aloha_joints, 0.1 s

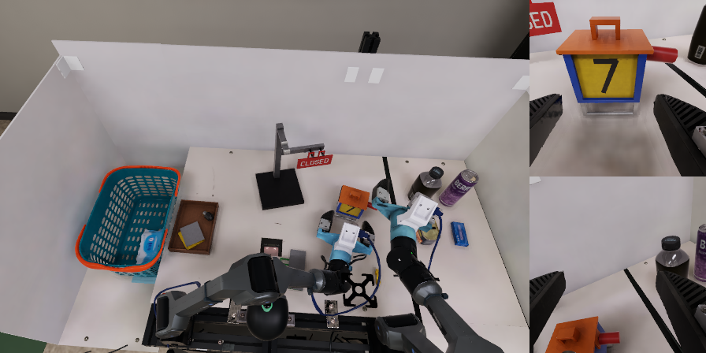R joints 8 58 -22 49 -30 -24, 338 -325 223, 96 -23 -18, -27 -92 -27, 95. L joints -78 138 -90 -80 -57 49, 324 -207 58, 92 -28 -27, -30 -95 -1, 96. Camera -142 44 952, 57 2 -82, 6 -100 1
[-1.363, 2.412, -1.578, -1.392, -0.997, 0.852, 0.99, 0.135, 1.016, -0.381, 0.858, -0.520, -0.416, 0.99]

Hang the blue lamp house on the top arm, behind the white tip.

[-1.360, 2.252, -1.393, -1.369, -0.953, 0.836, 1.00, 0.135, 1.016, -0.381, 0.858, -0.520, -0.416, 1.00]
